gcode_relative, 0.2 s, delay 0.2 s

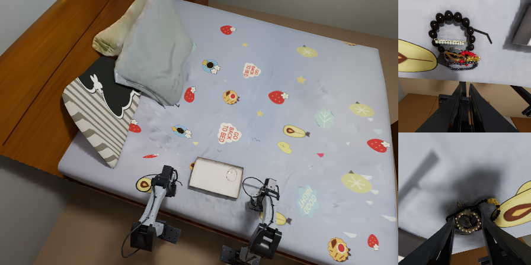R 314 -257 48, -1 1 -100, -59 -81 0, 49. L 201 252 108, 0 -1 -100, 20 -98 1, 15. Camera 42 16 1375, 41 13 -90, 31 -95 0

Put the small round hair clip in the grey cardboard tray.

T1 G91 G1 X0.0 Y0.0 Z0.0 A0.0 B0.0 C0.0 S44.0
T2 G91 G1 X-0.1 Y0.5 Z0.1 A0.1 B0.0 C-0.1 S14.5
